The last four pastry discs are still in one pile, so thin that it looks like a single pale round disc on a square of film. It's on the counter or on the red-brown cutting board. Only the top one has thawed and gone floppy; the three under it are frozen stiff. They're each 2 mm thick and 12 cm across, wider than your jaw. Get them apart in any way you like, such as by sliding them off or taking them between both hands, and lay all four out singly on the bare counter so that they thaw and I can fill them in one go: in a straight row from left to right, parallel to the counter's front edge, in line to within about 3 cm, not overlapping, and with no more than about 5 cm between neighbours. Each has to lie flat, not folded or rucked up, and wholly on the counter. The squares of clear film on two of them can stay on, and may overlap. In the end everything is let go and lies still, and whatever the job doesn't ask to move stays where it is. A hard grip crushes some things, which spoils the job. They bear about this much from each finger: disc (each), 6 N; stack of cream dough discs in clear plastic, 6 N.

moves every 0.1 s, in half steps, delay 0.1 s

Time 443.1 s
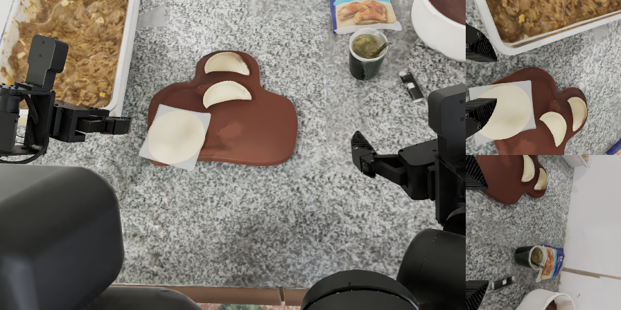C565 R543664336480558579597501523105e533653216 L427687359533584543591485461048e366647276

L559544501461444522500e569498567
L550542495466450517500e566502549
L544528497479464509500
L531518505487466508500
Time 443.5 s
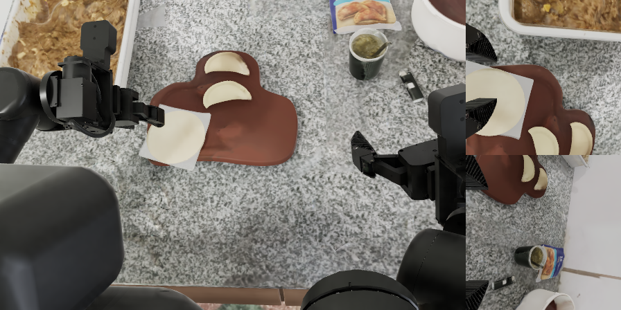C565 R543664336480558579597501523105e533653216 L437694361509595531600491499048e376646287

L525516506487468510500e482442565
L523518505487468510500
L517514506489472508500
L515512504491476507500
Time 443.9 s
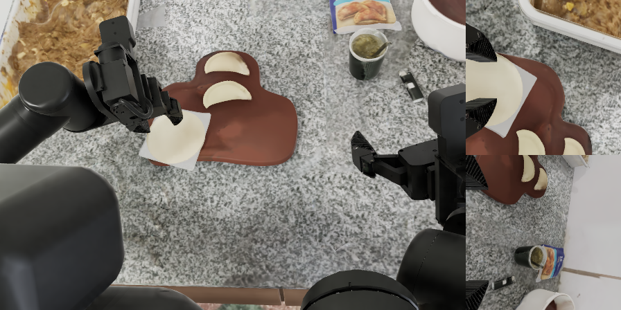C565 R543664336480558579597501523105e533653216 L443698362498598522597496524048e376637298

L511508504495482505500
L509506503497488505500
L504504501496492503500e503476522
L504500501
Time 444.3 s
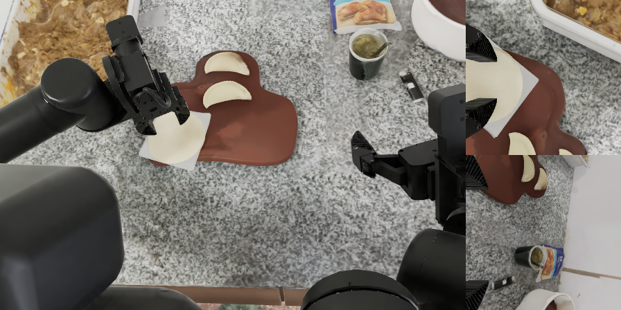C565 R543664336480558579597501523105e533653216 L445700362493598517593500536048e378632304

L499498504
hold
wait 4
L496500511
L491502522
